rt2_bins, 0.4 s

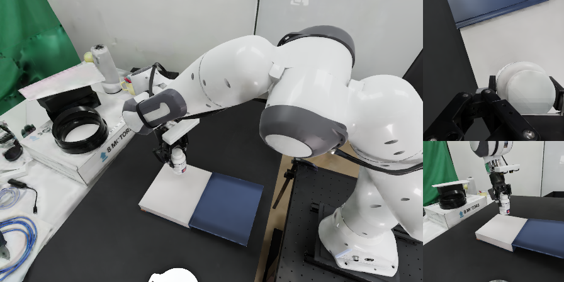R 588 -41 145, -28 11 -95, 31 95 2, 56. Camera 282 406 842, 24 -62 -75, -93 -36 0

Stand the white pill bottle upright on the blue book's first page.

0 131 135 128 128 128 126 205
